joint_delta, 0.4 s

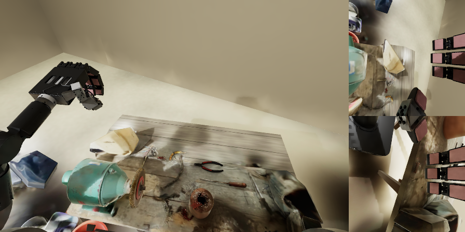R joints 69 -65 -147 -77 55 -74 -51, 167 -286 68, 53 73 -43, 78 -62 -10, 51, tips -26 91 162, -27 142 169, -35 165 146, -31 185 120. L joints 43 68 100 120 -15 -67 162, 603 298 439, 43 -84 -33, -82 -51 25, 65, tips -25 -97 159, -18 -165 176, -26 -185 150, -24 -204 122. Torso joints 125. Base. Camera 109 1 843, 71 0 -71, 0 -100 0

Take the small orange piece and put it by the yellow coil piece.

R643571456638302423609499t500500500i500500500m500500500r500500500 L500500500500500500500499t500500500i500500500m500500500r500500500 B500500500
